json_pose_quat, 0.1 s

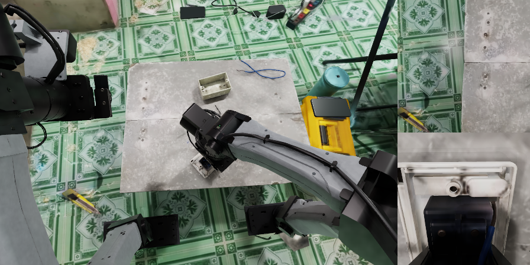R 193 -18 40, 1 0 -100, -80 -60 -1, 36. L 277 249 298, 46 0 -89, -2 -100 -1, 98. Camera 79 64 668, 29 -7 -95, -10 -99 4
{"right": {"position": [0.193, -0.018, 0.040], "rotation": [0.001, -0.895, 0.446, -0.005], "gripper": 0.036}, "left": {"position": [0.277, 0.249, 0.298], "rotation": [0.004, -0.971, 0.009, -0.239], "gripper": 0.098}}

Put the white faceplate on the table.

{"right": {"position": [0.189, -0.015, 0.033], "rotation": [0.004, -0.906, 0.422, 0.001], "gripper": 0.000}}
